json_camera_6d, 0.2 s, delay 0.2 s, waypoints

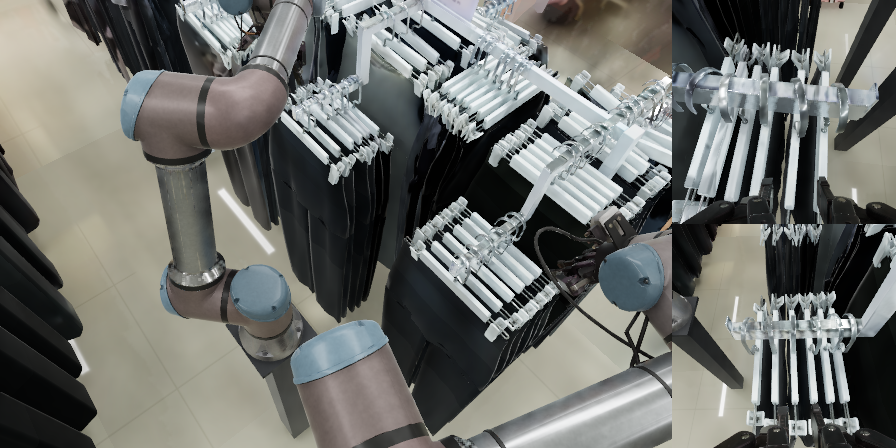R 400 84 909, -29 18 94, 78 -52 34, 21. L -110 -356 1311, 29 75 59, -72 58 -38, 38. Camera 2127, 0 -55 -84
{"right": {"position": [0.400, 0.084, 0.909], "rotation": [-0.548, -0.836, -0.015, 0.783, -0.519, 0.343], "gripper": 0.021}, "left": {"position": [-0.110, -0.356, 1.311], "rotation": [0.633, 0.313, -0.708, -0.717, 0.581, -0.384], "gripper": 0.038}}

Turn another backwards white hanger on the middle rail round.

{"right": {"position": [0.400, 0.083, 0.909], "rotation": [-0.548, -0.836, -0.015, 0.783, -0.519, 0.343], "gripper": 0.020}, "left": {"position": [-0.106, -0.340, 1.331], "rotation": [0.588, 0.340, -0.734, -0.760, 0.544, -0.357], "gripper": 0.038}}
